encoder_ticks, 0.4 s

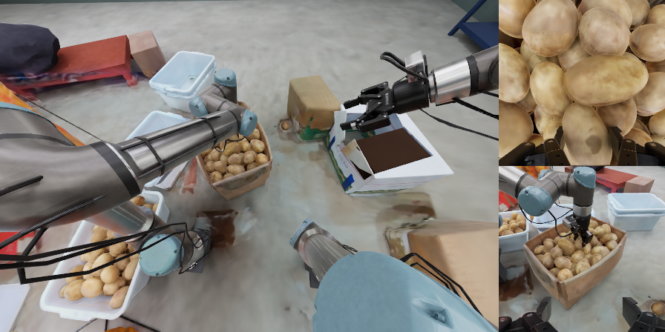R joints 55 -105 98 -64 -48 63, 435 -232 598, 19 68 -71, 96 -28 0, 87. L joints 60 -76 102 -112 -88 -55, 539 167 333, -3 7 -100, -42 90 8, 58. Camera 74 9 941, 44 7 -89, 9 -99 -4
2669,856,3162,1314,1501,2769,87,2736,1181,3206,775,1052,1427,58

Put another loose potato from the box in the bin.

2669,856,3162,1314,1501,2769,87,2756,1136,3116,913,1054,1454,18
